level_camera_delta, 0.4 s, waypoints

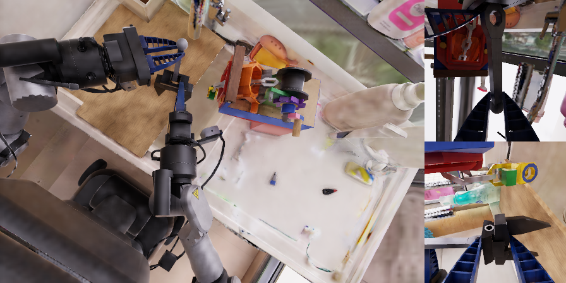R 7 626 186, 3 24 97, -11 96 -24, 42. L 2 498 238, 93 19 31, -34 18 92, 18. Camera 743, 15 98 8, 99 -15 0

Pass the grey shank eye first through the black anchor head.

R500500500500500500458 L495544488499499499482
